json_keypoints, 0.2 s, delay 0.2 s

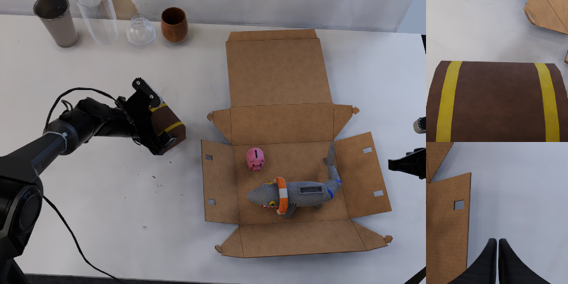R 345 -411 125, 51 4 -86, 11 -99 2, 1. L 411 134 77, 40 -46 -79, -74 -67 2, 86. Camera -3 3 857, 44 1 -90, 5 -100 2
{"right": {"points": [283.3, -416.0, 227.5, 343.5, -400.4, 124.3, 345.8, -421.4, 124.7]}, "left": {"points": [363.5, 189.5, 172.4, 371.5, 98.4, 78.4, 450.4, 169.2, 76.2]}}

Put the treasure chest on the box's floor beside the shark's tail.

{"right": {"points": [279.5, -414.2, 225.5, 337.9, -396.6, 121.6, 340.2, -417.6, 121.6]}, "left": {"points": [364.3, 120.8, 231.6, 367.5, 32.7, 138.2, 444.2, 83.1, 138.3]}}
